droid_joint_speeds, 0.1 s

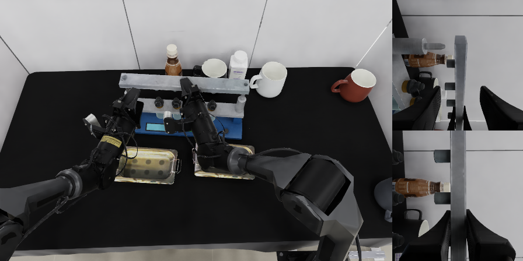R joints 41 113 -62 36 -53 -115, 457 -24 188, 97 26 0, 0 0 100, 17. L joints -30 98 -40 -9 -55 -83, 421 106 188, 93 -37 0, 0 0 100, 50. Camera -1 -10 755, 49 -5 -87, -7 -100 2

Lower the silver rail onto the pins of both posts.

[0.00, 0.00, 0.00, 0.00, 0.00, 0.00, 1.00, 0.00, 0.22, -0.34, -0.06, 0.10, 0.05, 0.48]
